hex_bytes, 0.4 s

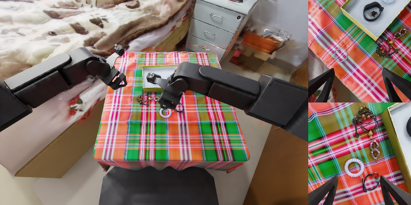R 50 480 293, -25 96 9, 35 0 94, 71. L -150 446 377, 33 88 34, 71 1 -71, 82. Base. Camera 569, 0 86 50, 100 0 0

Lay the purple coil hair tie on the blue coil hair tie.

7A87298C18187F77D94D38008008008008008002F1800800800
